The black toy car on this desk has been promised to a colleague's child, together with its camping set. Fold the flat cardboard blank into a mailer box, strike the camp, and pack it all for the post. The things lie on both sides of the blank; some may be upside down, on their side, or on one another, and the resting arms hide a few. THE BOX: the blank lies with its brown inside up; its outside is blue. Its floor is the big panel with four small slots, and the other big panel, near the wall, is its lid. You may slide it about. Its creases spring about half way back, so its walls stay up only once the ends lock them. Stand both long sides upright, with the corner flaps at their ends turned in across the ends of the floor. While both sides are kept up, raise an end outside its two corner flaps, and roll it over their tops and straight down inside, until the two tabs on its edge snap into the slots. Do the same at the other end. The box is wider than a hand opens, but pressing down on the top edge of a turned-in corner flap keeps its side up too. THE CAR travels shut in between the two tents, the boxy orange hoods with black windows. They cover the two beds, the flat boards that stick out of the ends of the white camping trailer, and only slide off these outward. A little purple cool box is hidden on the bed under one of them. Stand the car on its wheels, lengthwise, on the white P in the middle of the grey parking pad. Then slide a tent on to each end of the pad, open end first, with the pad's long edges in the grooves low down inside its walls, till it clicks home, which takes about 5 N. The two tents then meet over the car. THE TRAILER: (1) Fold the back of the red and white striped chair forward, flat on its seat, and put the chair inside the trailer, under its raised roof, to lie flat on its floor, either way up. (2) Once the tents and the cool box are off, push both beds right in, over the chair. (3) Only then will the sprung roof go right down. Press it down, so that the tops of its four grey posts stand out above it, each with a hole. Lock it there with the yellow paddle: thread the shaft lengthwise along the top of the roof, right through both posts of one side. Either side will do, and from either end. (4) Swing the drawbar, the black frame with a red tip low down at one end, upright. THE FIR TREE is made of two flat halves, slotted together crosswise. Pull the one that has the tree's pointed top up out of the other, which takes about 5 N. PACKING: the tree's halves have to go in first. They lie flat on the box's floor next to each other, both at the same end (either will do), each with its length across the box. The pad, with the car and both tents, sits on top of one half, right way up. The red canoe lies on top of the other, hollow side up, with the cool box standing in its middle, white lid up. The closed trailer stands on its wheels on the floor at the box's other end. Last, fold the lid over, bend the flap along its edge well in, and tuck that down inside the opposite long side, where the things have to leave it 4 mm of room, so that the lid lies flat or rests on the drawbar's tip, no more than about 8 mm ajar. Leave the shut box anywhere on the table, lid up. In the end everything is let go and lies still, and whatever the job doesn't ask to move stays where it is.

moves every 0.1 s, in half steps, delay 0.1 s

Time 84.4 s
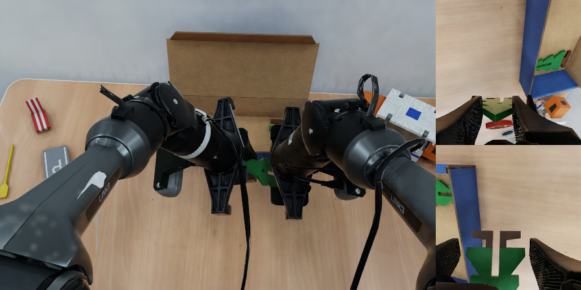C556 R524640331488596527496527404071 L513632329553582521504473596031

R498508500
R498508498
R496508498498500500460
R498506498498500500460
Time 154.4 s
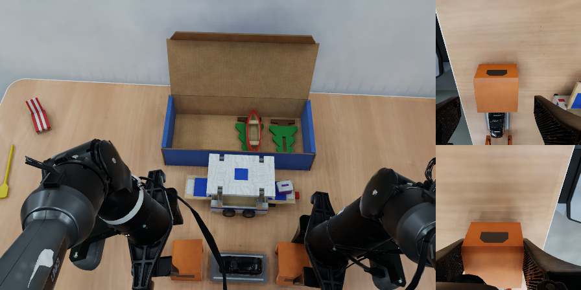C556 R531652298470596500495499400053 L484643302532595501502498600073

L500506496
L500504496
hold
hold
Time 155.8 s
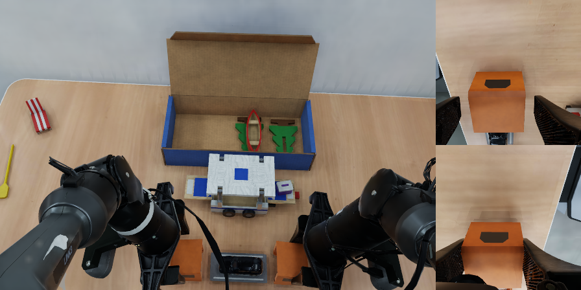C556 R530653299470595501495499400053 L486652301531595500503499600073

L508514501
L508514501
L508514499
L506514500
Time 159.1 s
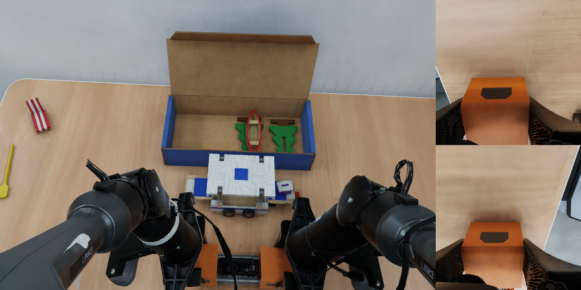C556 R525656298470595500497499400053 L493655299531595498506500600053

R468500504 L532500506
R474500506 L528500506
R482500505 L519500509
R486500505 L517500507
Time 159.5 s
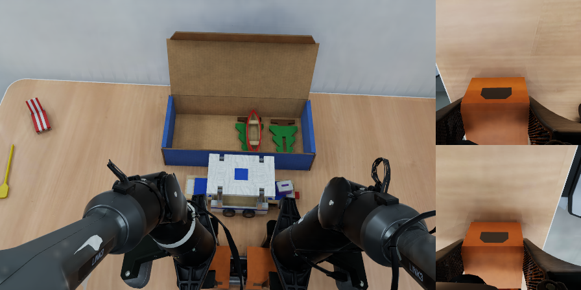C556 R519655298470595500497499400053 L498656299530595498506500600053

R484500505 L518500507
R486500505 L518500507
R484500505 L518500507
R482500505 L520500507
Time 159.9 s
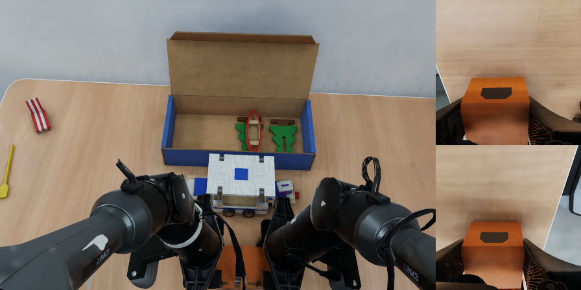C556 R517655298470595500496499400053 L500656299530595499505500600053

R486500505 L518498505
R492500505 L514500503
R494500504 L512500503
R494500504 L512500505
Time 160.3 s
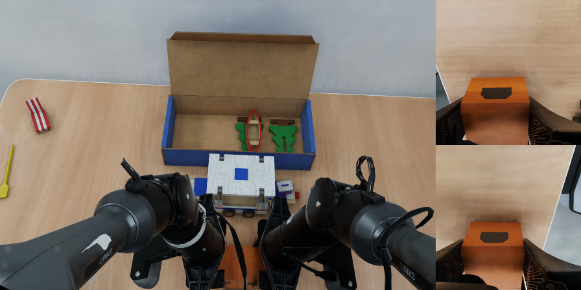C556 R516655298470595500495499400053 L501656299530595499505500600053

R494500504 L512500505
R494500504 L512500503
R494500504 L512500503
R494500504 L512500505
R494500504 L512500503
R494500504 L512500503
R498500504 L508500503
R504500504 L502500504502498496490
R504500504500500500518 L502500504502498496519
R502500504498500500518 L504500504502498498519
R502500504498502500514 L504500504502498498515
R500498506 L500502504
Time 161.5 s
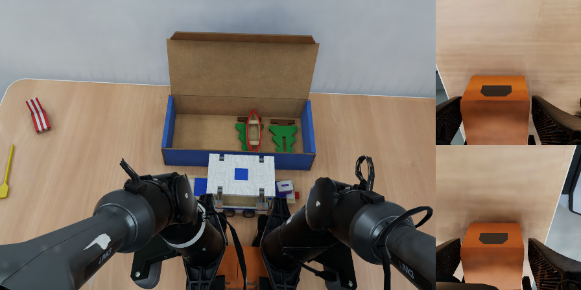C556 R516656298470595499496498400068 L501655299531595499504500600069

R501496508 L500502504
R501496508 L500502504
R500496506
R500498504
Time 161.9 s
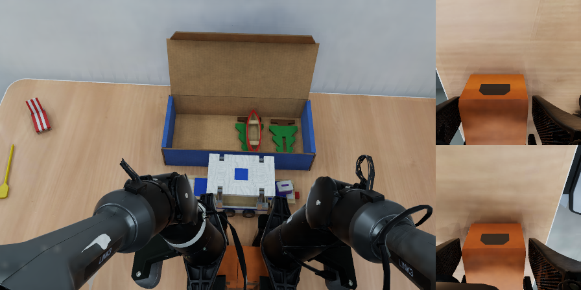C556 R516656298470595500495498400069 L501655299531595499504499600069

hold
hold
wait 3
R508468499 L490458501
R514436499 L480416499
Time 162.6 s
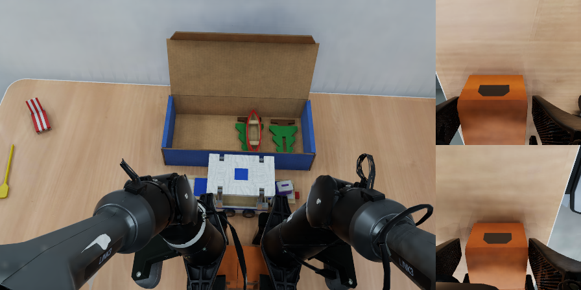C556 R516655299470595500495498400069 L501655299532595500504499600069

R518414497 L455406521520500503500
R520410493 L433418543540502505500
R518438497504482498500 L397452573563506520492
R516464503510466495500 L372472597580510533492
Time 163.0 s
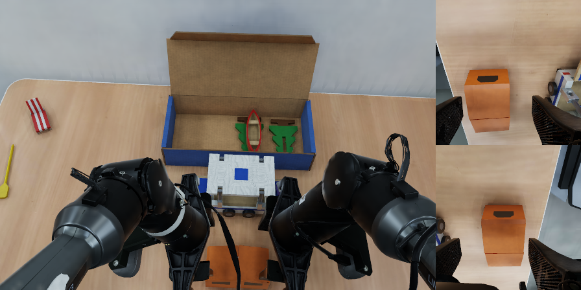C556 R518644300469595501494499400069 L496644302532594508502491600069

R517482517522432497490 L357486610579518549495
R520486531532406496490 L351486616572522561500
R521492539536388496495 L352482618559530572492
R521494541538384495500 L351484616547532577493
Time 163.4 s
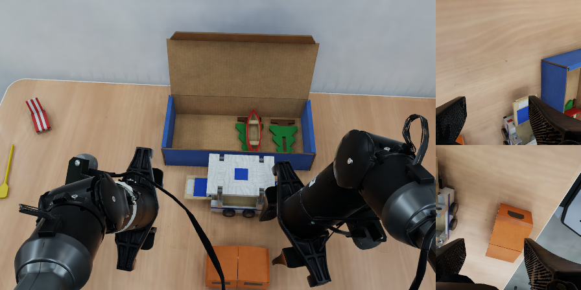C556 R520639303468595501522509403060 L475642318515588544513454588062

R521496537536388496492 L351486614538536584500
R518498533534396496492 L352480618532538588500
R516498531532400496500 L352472622526540592491
R516498531532402496500 L354470624522540595491
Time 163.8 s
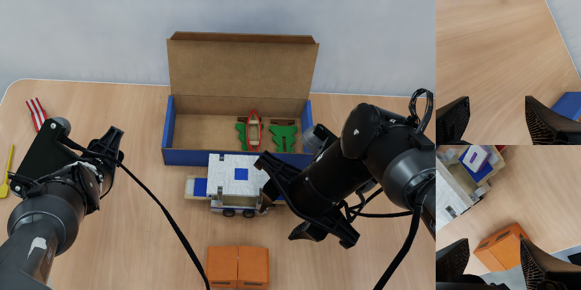C556 R522638310468595501573526436053 L451643335490578561548450572056

R516496531534402496493 L352470624519542601495
R518496531534400496493 L348472626517540605500
R518496529534400496500 L382506600507530578500
R518498529534400496500 L421540573498524552500
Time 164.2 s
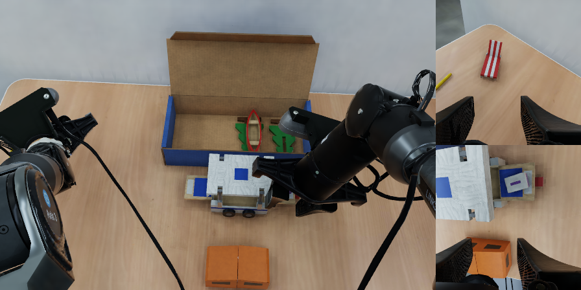C556 R524637316467595502594533488046 L427643354469562572582479553047

R516498529536400496492 L463532543496514526500
R516496529536400496492 L486510525499508514500
R516496529536400496500 L493484518505506510500
R516496529536400496500 L495476516507504508500
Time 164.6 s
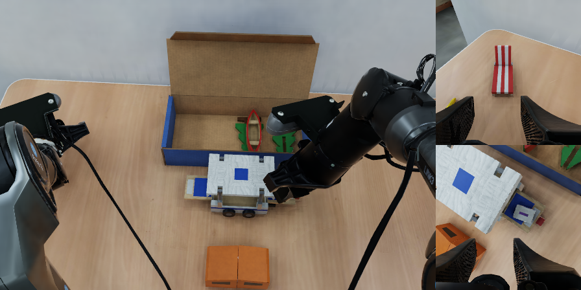C556 R527637323467594503582527550038 L417652361464558573589499545047

R516496529536400496493 L495478516508502505500
R516496529536398496493 L495480514506502504500
R516496529536398496500 L497482512506502504500
R516496529538398495500 L498490506
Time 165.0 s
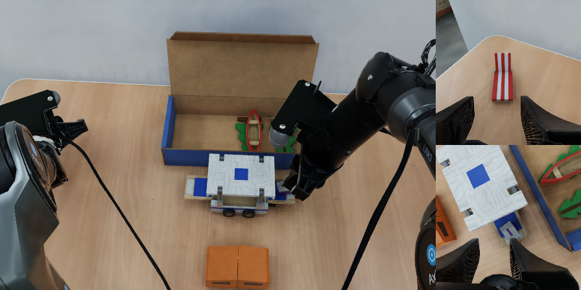C556 R529636328466594503549514586032 L416650362464556574590500544047

R511496517526430496500 L500494502
R506498506514462497500 L500496502
R502498498504488498500
R502498496
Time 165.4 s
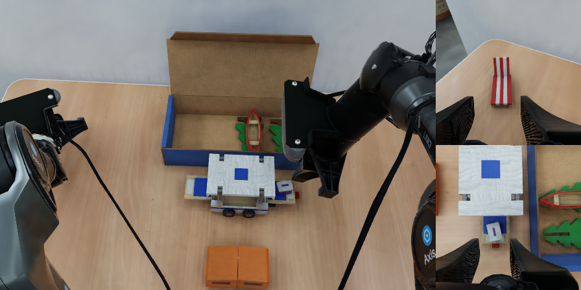C556 R531636332465594504508499600032 L416649363464555575590500543047

hold
R502498496
hold
hold
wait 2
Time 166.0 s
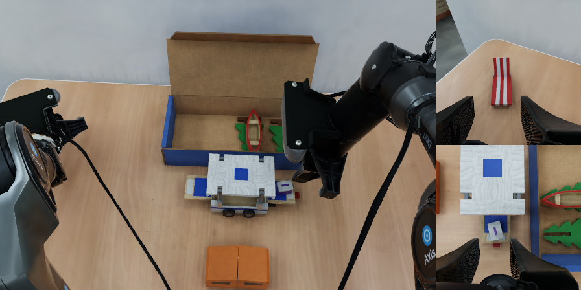C556 R531636331466594503507499600032 L416649363464555575590500544047

hold
R492520499500488500500
R486538497500482500500
R486548497500478500500
R486550499498482500500
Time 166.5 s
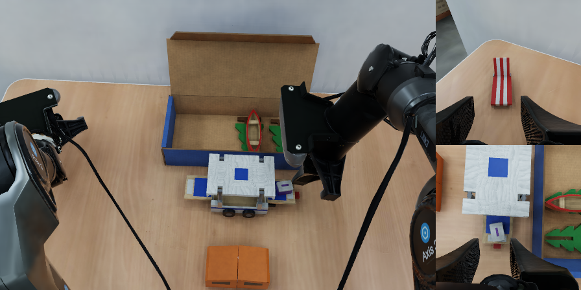C556 R531637331466594502502499600032 L416649363464555575590500544047

R488544501500486500500
R490538503500490500500
R492532501500492502500
R492530501500494502500
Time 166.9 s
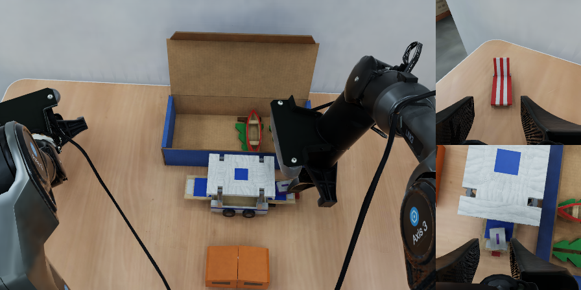C556 R529643330467594498492499600032 L416649363464555575590500544047

R492522501
R490522501
R490522503
R490526503
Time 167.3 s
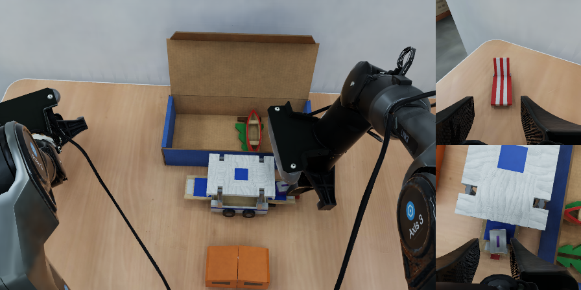C556 R529646330467594497488499599032 L416649363464555575590500544047

R492520503
R492516501
R492512501
R494510500
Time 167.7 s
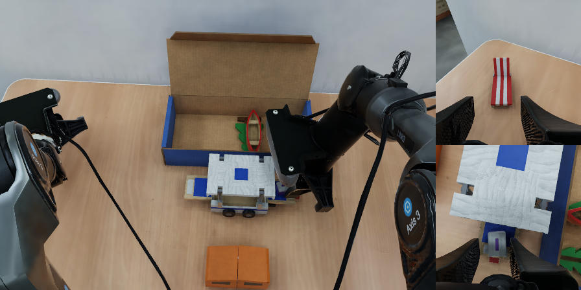C556 R528648330467594497488499599032 L416649363464555575590500544047

R494510500498502502468
R494510502498502502468
R496508500498502502483
R496508500498502500484
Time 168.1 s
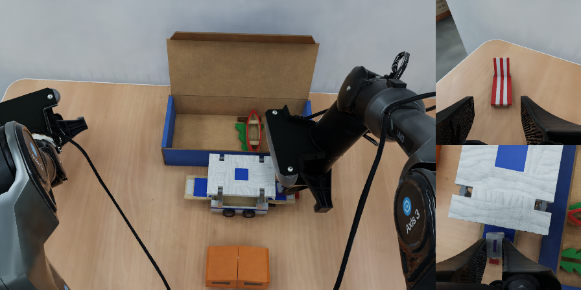C556 R528648330466594497488499599017 L416649363464555575590500544047

R498506500498502500484
R498506498
R498506498
R498506498
R500506498
R500506498
R500506496
R500506496
R500506496
R500448498518500499490
R500392498540500499490
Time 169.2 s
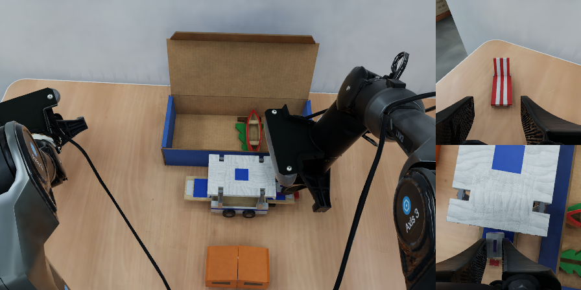C556 R527648330466594498489498599017 L416649363464555575590500544047

R500356504552504498490
R501346510554506498490
R494378524536528502490
R490404537520550505490
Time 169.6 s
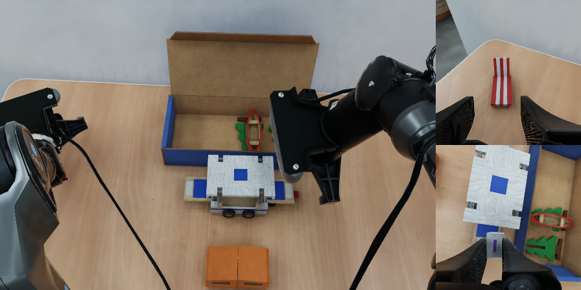C556 R527629331467592521491474596017 L416649363464555575590500544047

R486434559503582510490
R487452577493604515490
R486466585489616521490
R488476587492618525490
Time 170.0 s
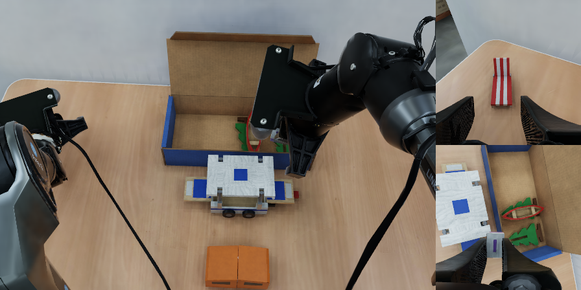C556 R523621340474591534533476591017 L416649363464555575590500544047

R488478587496620530490
R486478589502624534490
R486486587504620536490
R488496585506616536490
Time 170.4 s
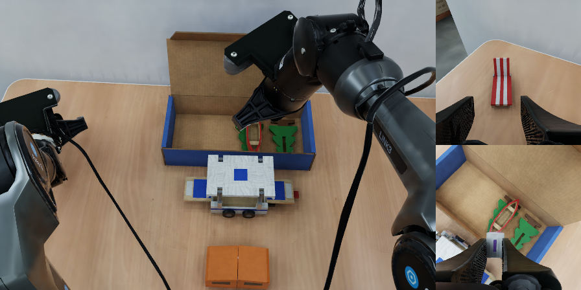C556 R519621352486590541586490550017 L416649363464555575590500544047

R493516569504592526490
R498534554499570518490
R502570536490540503490
R506600524482520493490
